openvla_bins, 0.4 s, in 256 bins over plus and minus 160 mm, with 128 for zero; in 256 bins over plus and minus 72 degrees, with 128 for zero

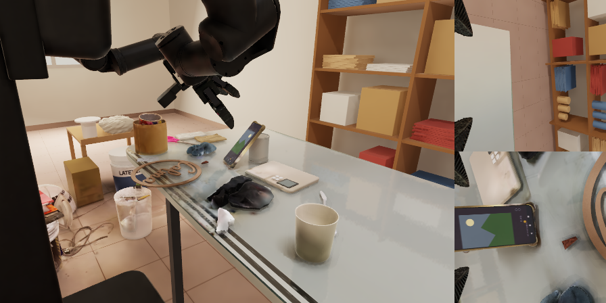R 16 -71 902, 54 72 43, -24 -35 90, 95. L 36 -212 1211, 71 45 54, 48 26 -84, 95. Camera 340, 1 -95 -32

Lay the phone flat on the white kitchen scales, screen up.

142 146 137 128 121 126 255 128 128 128 128 128 128 255
